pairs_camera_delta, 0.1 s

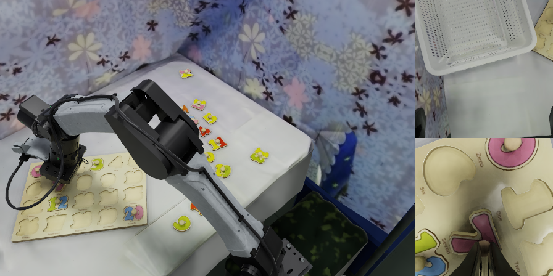R -352 99 829, -34 60 73, 18 -71 68, 9. L -453 153 395, -29 31 90, 79 -45 41, 98. Camera 707, 0 -67 -74

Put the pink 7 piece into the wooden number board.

R: position x=+0 y=+2 z=+4 rotation rx=-0.1 ry=-0.2 rz=+0.2 grip=-9 | L: rotation rx=+0.1 ry=+0.0 rz=+0.0
